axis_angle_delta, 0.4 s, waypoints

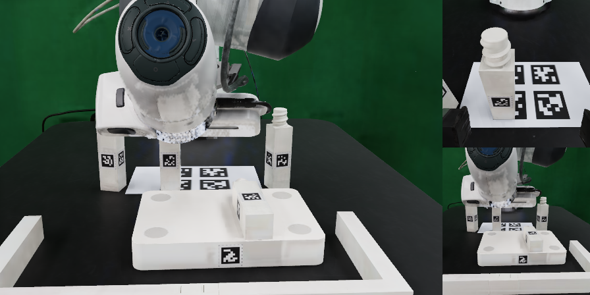R 404 -42 107, -87 9 -49, 10 100 0, 66. Camera 1014 -67 261, -95 12 -28, 12 99 1

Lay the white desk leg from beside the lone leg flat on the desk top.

position: -0.7 -2.1 0.3; rotation: 0.07 1.00 0.07 16.7; gripper: 6.7
